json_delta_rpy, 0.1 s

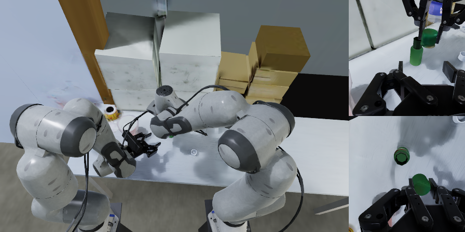R 403 -16 125, 0 0 -100, -97 -24 0, 31. L 378 41 92, 60 -73 -32, -77 -64 0, 74. Camera -160 -24 1126, 55 -4 -83, -3 -100 2

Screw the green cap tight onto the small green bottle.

{"right": {"position": {"x": 6.4, "y": -2.5, "z": 2.1}, "rotation": {"roll": 0.1, "pitch": 0.0, "yaw": 0.7}, "grip": 0.00}, "left": {"position": {"x": 5.5, "y": -8.3, "z": -7.7}, "grip": 0.85}}
